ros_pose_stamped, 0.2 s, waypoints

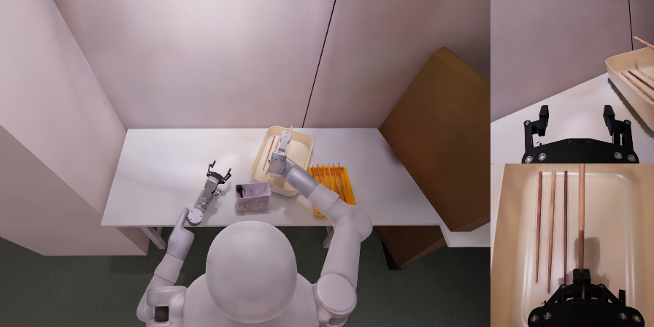R 631 -182 104, 56 -21 -80, -35 -94 1, 4. L 588 97 137, 90 -43 8, -39 -88 -26, 69. Camera -81 16 1206, 54 -2 -84, -4 -100 0
right_pose: {position: {x: 0.6314, y: -0.1818, z: 0.1044}, orientation: {x: 0.934, y: -0.166, z: 0.312, w: 0.059}}
right_gripper: {position: 0.0035}
left_pose: {position: {x: 0.5877, y: 0.0972, z: 0.1374}, orientation: {x: 0.638, y: -0.234, z: 0.731, w: 0.066}}
left_gripper: {position: 0.0694}

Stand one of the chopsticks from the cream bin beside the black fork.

right_pose: {position: {x: 0.6319, y: -0.1829, z: 0.1147}, orientation: {x: 0.928, y: -0.166, z: 0.329, w: 0.061}}
right_gripper: {position: 0.0000}
